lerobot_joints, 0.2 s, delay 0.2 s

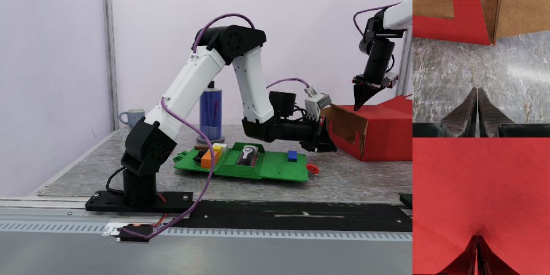R joints -2 118 108 -70 -5 49, 416 -274 139, 17 9 -98, -75 -64 -19, 0. L joints -50 132 63 61 28 2, 301 -169 43, 21 -97 -13, -98 -21 3, 0. Camera -551 157 300, 96 4 -26, 4 -100 0
{"right_j1.pos": -2.0, "right_j2.pos": 118.2, "right_j3.pos": 108.4, "right_j4.pos": -70.2, "right_j5.pos": -5.2, "right_j6.pos": 48.9, "right_grip.pos": 0, "left_j1.pos": -49.6, "left_j2.pos": 132.2, "left_j3.pos": 63.0, "left_j4.pos": 60.6, "left_j5.pos": 27.9, "left_j6.pos": 2.5, "left_grip.pos": 0}

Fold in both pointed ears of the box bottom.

{"right_j1.pos": -3.1, "right_j2.pos": 119.2, "right_j3.pos": 108.2, "right_j4.pos": -68.8, "right_j5.pos": -0.3, "right_j6.pos": 48.0, "right_grip.pos": 0, "left_j1.pos": -59.6, "left_j2.pos": 121.1, "left_j3.pos": 51.6, "left_j4.pos": 64.5, "left_j5.pos": 7.3, "left_j6.pos": 0.8, "left_grip.pos": 0}
